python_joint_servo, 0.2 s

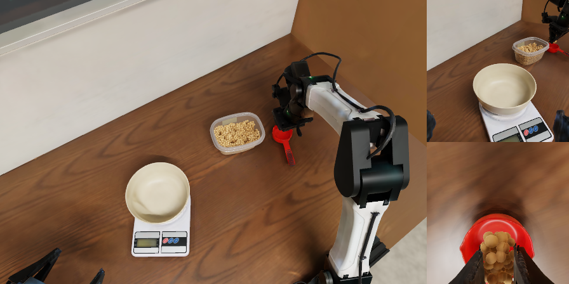R joints -26 123 93 -49 -1 -9, 411 -450 61, 18 -9 -98, -29 -96 4, 20. L joints 14 67 43 -12 66 33, 311 173 262, 55 -80 -24, -82 -57 0, 88. Camera 146 -7 792, 40 -27 -88, -55 -84 0
right.servo_j([-0.460, 2.142, 1.627, -0.850, -0.011, -0.159])
right.gripper.move(0.020)
left.servo_j([0.249, 1.167, 0.758, -0.205, 1.146, 0.569])
left.gripper.move(0.088)

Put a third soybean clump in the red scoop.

right.servo_j([-0.459, 2.194, 1.615, -0.834, -0.007, -0.159])
right.gripper.move(0.026)
